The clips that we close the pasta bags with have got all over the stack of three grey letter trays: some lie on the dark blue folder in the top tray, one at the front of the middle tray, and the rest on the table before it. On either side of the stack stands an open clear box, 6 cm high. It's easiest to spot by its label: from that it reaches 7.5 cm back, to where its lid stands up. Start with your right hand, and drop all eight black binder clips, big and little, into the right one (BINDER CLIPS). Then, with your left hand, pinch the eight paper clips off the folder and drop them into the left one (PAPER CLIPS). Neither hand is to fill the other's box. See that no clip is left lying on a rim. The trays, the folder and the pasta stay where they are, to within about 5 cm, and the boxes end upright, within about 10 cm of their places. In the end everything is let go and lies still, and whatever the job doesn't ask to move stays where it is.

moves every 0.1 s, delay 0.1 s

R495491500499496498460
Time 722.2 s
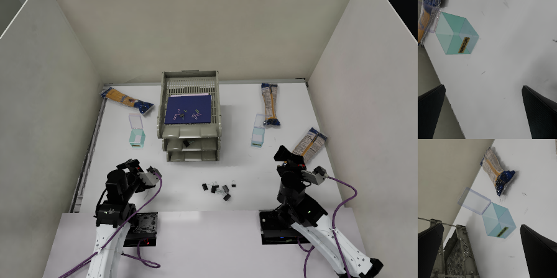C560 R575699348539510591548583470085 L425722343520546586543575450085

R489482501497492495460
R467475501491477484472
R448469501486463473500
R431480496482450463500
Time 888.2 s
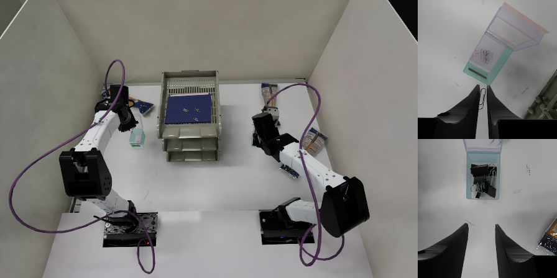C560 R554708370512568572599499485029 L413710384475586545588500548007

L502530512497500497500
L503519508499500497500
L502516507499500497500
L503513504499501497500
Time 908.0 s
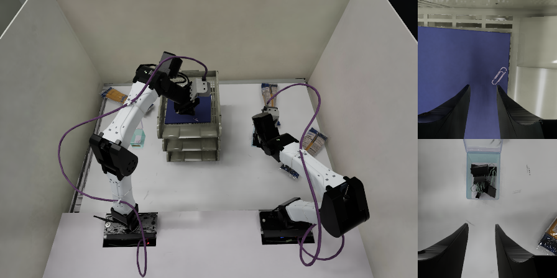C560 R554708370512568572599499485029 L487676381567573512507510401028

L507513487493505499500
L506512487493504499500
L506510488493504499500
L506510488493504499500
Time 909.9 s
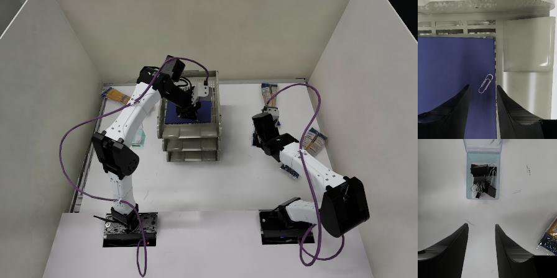C560 R554708370512568572599499485029 L489680378568573504501504400028

hold
L502504499499501501500
L504508498497501502500
L504511498496501502500
L503513498495501503500
L500511499496500502500
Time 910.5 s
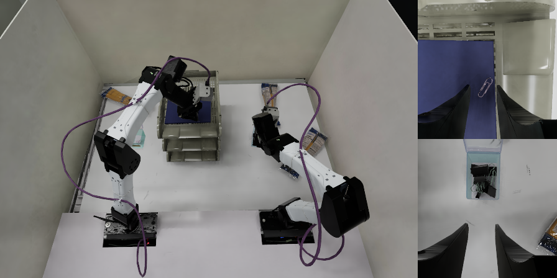C560 R554708370512568572599499485029 L490681378568574502500502400028

L499507499
L499505499
L499505499
L499506498
L499507499
L499507499
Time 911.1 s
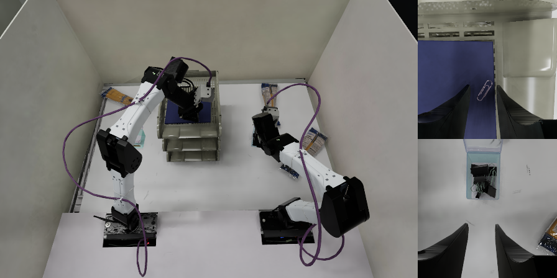C560 R554708370512568572599499485029 L490683378567574500500500400028

L499506499
L499506499500500500495
L499506499500500500495
L499506498500500501492
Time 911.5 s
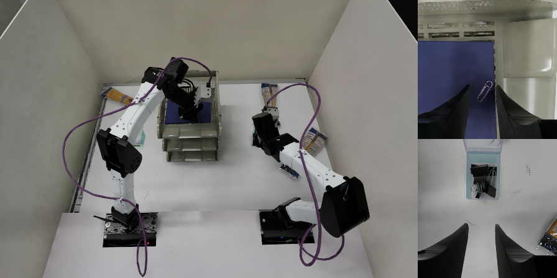C560 R554708370512568572599499485029 L490683378567574500500500400025

L498506498499500501492
L498505499499500502492
L497505500500500502492
L497505501500499502492
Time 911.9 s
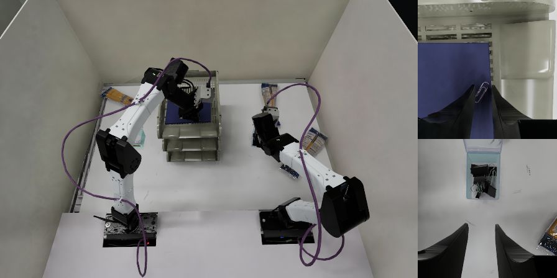C560 R554708370512568572599499485029 L490683377568573499499499400016

L497505501500499502493
L497505502500499503495
L497505503500499503495
L497505503500499503495
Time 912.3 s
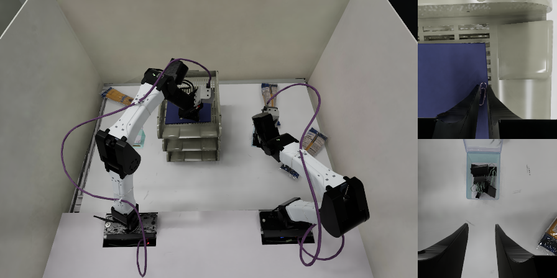C560 R554708370512568572599499485029 L491683376569573499499499400007

L497504503500499502495
L498504502500499502495
L498498502500499502506
L498492502
L498492502
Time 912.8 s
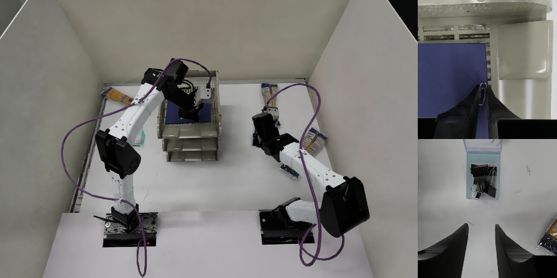C560 R554708370512568572599499485029 L490683377568573499499500400007

L498493500
L499493498
L500493497
L500493497
